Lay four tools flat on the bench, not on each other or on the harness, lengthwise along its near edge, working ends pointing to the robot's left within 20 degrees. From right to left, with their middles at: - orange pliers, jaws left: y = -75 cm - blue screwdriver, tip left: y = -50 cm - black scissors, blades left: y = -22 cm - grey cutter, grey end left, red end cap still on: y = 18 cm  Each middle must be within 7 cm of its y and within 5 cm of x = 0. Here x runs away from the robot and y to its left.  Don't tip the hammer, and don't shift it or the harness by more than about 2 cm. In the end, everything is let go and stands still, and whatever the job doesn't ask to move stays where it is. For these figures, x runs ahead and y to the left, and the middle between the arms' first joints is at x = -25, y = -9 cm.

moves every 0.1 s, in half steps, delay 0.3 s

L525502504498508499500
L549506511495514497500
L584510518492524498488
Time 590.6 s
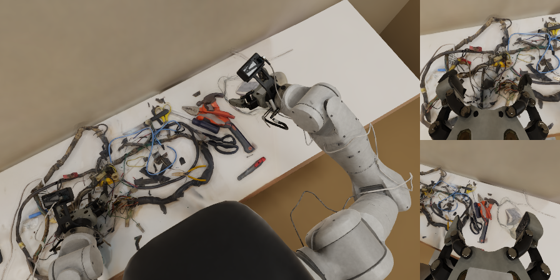C572 R521688352437558552565503576120e612688273 L402718276471561574593500537120e430699153

L606510523490530497488
L623510526488536498484
L624508527489536499490
L626510528489536499486
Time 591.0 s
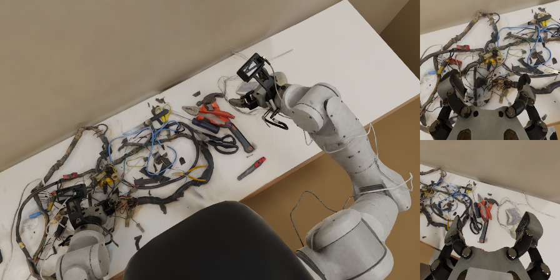C572 R521688352437558552565503576120e612688273 L414720278480565573597500526113e429699155

L626512528489536499491
L624512527488536500486
L624512527487538502490
L626510528489538503486
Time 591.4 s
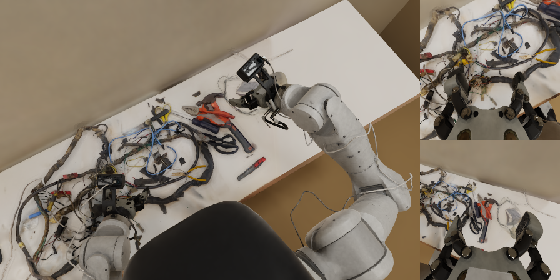C572 R521688352437558552565503576120e612688273 L439723283499572570600500501096e429702164

L626510528489536503491e501500587
L627512526489536503486e502494592
L622512527488536505490
L623514526488536505486
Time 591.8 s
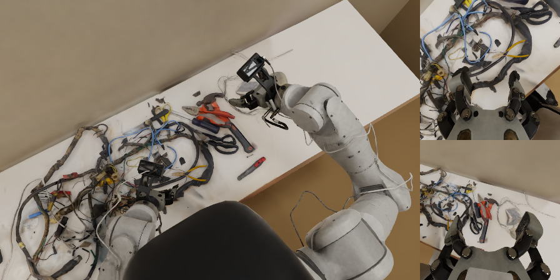C572 R521688352437558552565503576120e612688273 L464726288515578561597500475079e431704179

L623512526490536506491
L625514525489538508486e529472602
L625514525491536509490e530460608
L616516529493534512486
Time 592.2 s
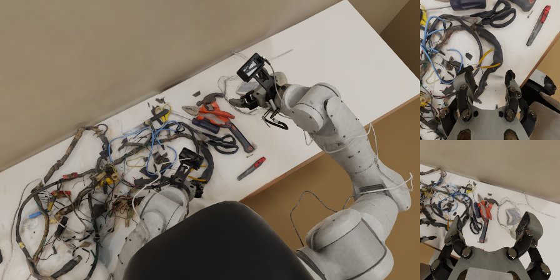C572 R521688352437558552565503576120e612688273 L489728293527583549588500452063e436702197

L618518526492536511491
L611530522493532510489
L598544521493526508493e559454568
L564552512494514506495e533464548
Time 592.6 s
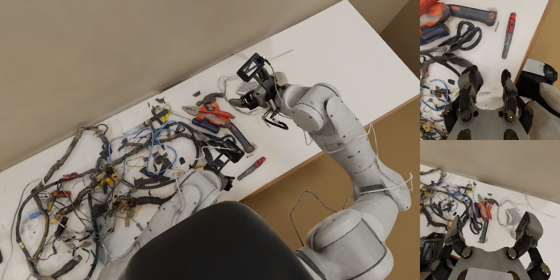C572 R521688352437558552565503576120e612688273 L511731297532587537575500433049e443697215

L528548511499506506500
L510530503
L504510500
hold
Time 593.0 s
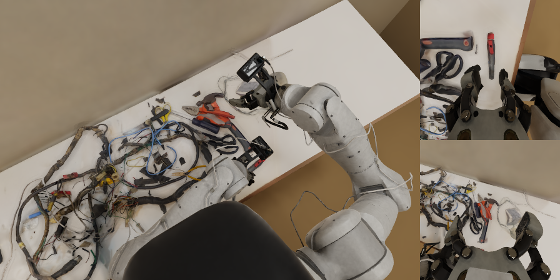C572 R521688352437558552565503576120e612688273 L531739301534590527561500421038e455690228

hold
hold
hold
L502516496
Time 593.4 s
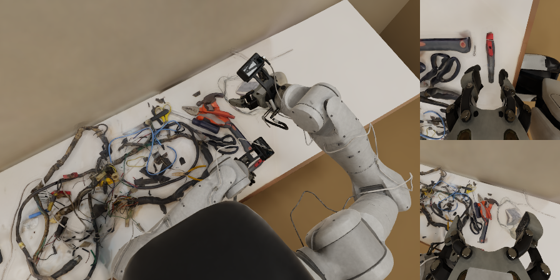C572 R521688352437558552565503576120e612688273 L533742301534591526561500421037e456689228

L499534493500496500500
L498542492
L496540495
L498526499e495494504
L498516499e492492507
L494506503501500503463
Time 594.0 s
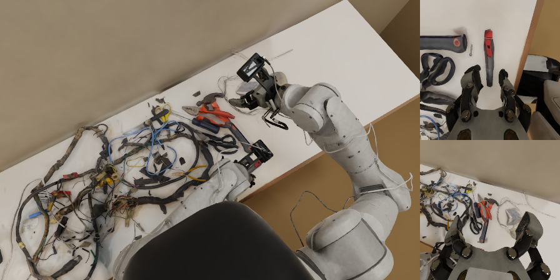C572 R521688352437558552565503576120e612688273 L533748301534590527562500421037e457691227

L495502502499500502463
L496502498500500500476
L496502498500500500483
L496502498500500500483
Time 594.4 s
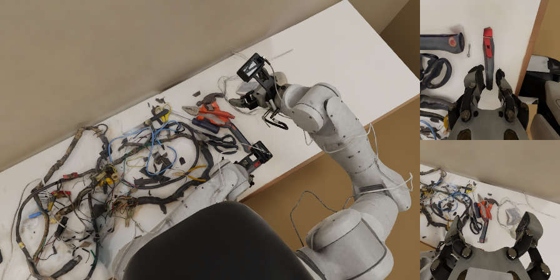C572 R521688352437558552565503576120e612688273 L533750301534590527562500421021e456690228

L498502499500500500483
hold
L498484499
L498464499
